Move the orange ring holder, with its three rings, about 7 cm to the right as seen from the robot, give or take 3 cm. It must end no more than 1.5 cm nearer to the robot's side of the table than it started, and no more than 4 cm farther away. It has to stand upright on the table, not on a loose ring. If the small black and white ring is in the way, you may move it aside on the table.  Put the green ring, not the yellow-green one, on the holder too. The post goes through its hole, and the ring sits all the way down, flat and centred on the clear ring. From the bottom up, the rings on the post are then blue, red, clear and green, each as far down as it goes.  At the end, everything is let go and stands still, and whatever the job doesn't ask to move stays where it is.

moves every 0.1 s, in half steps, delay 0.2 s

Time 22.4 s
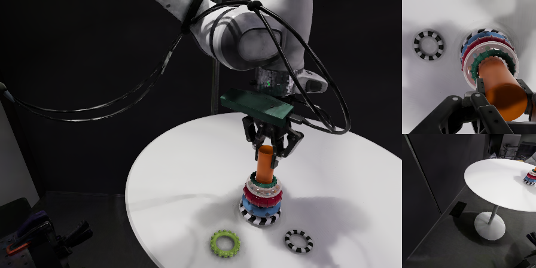C529 R536589377500600500431500572040e433475339

R498500502500500500540
R498500502500500500540
R498488500500500500540
R496478500500500500540
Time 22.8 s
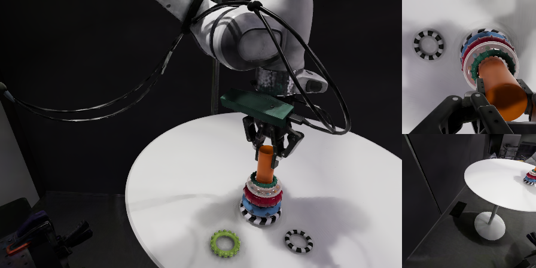C529 R536589377500600500431500572043e433475339

R496448500500500500532
R492422499500500502524
R488398495498500504515
R481384491498500504506
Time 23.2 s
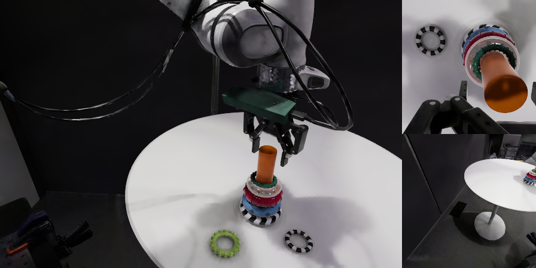C529 R538585378502600501431501572082e432474339

R479394490
R479412488496500504500
R479446486494500504500
R481474485492500505500
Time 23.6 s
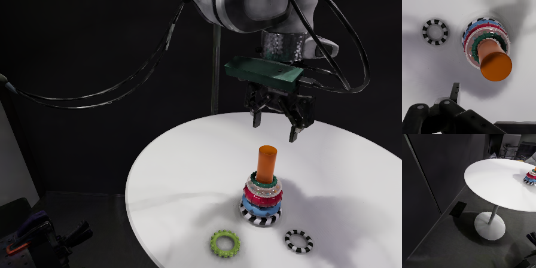C529 R538570379502600503431499572088e429471337

R483492485492500505500
R483498485492502505500
R485498485492502505500
R485498485492502505500
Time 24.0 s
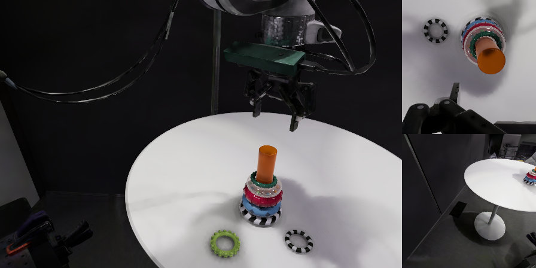C529 R538567379502600503431499572088e427469336

R487498485492502503500
R491496489
R496494494
R496494498
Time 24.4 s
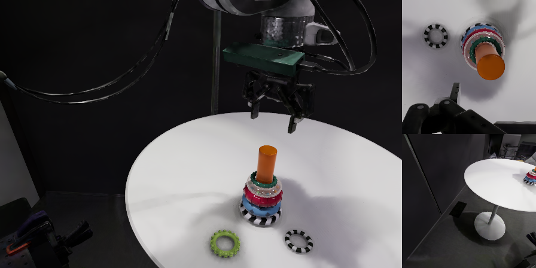C529 R536568377500600501430499572088e427469336

R496496500
hold
hold
hold
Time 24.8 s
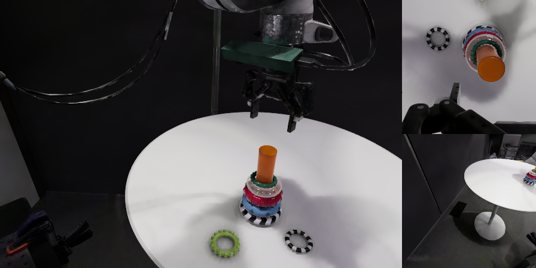C529 R536567377500600499431500573088e427469336

hold
hold
hold
hold
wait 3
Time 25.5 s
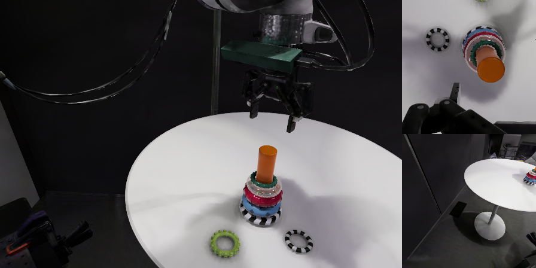C529 R536567377500600499431500573088e427469336

hold
hold
hold
hold
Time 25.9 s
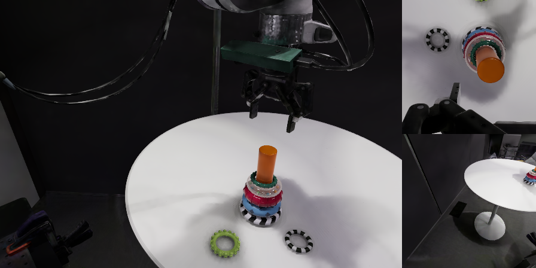C529 R536567377500600499431500573088e427469336

done
